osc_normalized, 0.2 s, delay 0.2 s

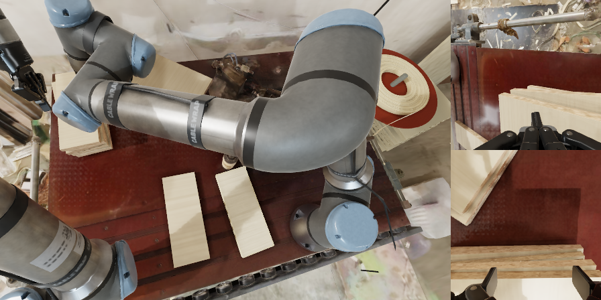R 513 218 137, -1 20 -98, -100 -5 0, 88. L 513 368 153, -58 -8 -81, 81 3 -58, 0. Camera 88 0 747, 31 -18 -93, -23 -97 11

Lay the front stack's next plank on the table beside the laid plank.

[0.023, 0.016, 0.005, 0.000, 0.000, 0.000, -1.00, 0.026, 0.015, 0.005, 0.000, 0.000, 0.000, 1.00]
